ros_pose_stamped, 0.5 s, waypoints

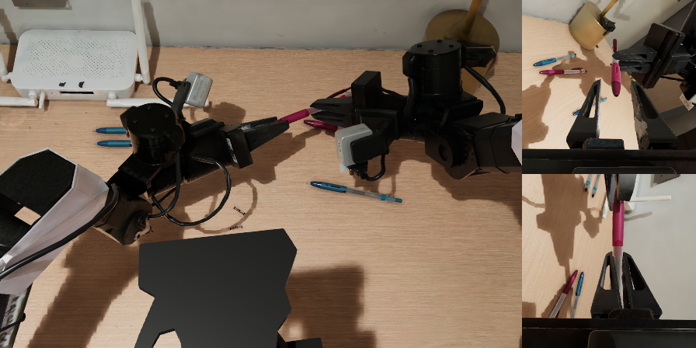R 413 -146 160, 47 75 -45, 57 13 81, 8. L 396 -81 162, 36 -93 -9, -60 -30 74, 31. Camera -11 7 851, 44 -8 -90, -13 -99 3
right_pose: {position: {x: 0.4128, y: -0.1464, z: 0.1603}, orientation: {x: 0.405, y: 0.750, z: 0.521, w: 0.034}}
right_gripper: {position: 0.0082}
left_pose: {position: {x: 0.3959, y: -0.0809, z: 0.1622}, orientation: {x: 0.725, y: -0.135, z: 0.353, w: 0.576}}
left_gripper: {position: 0.0313}

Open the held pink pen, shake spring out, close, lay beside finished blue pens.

right_pose: {position: {x: 0.4127, y: -0.1464, z: 0.1600}, orientation: {x: 0.403, y: 0.751, z: 0.522, w: 0.037}}
right_gripper: {position: 0.0000}
left_pose: {position: {x: 0.3986, y: -0.0898, z: 0.1613}, orientation: {x: 0.727, y: -0.133, z: 0.352, w: 0.575}}
left_gripper: {position: 0.0229}
